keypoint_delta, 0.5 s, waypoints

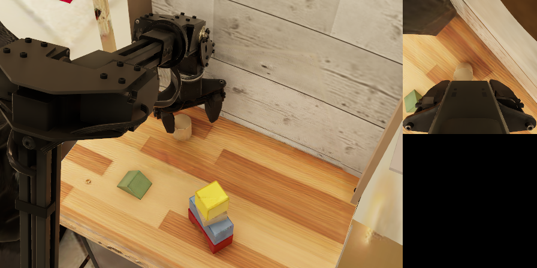R -16 587 426, 0 100 -1, 94 1 33, 50. Camera 636, 0 83 56, 100 0 0

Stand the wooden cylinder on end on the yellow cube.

R486497505498501498505499506
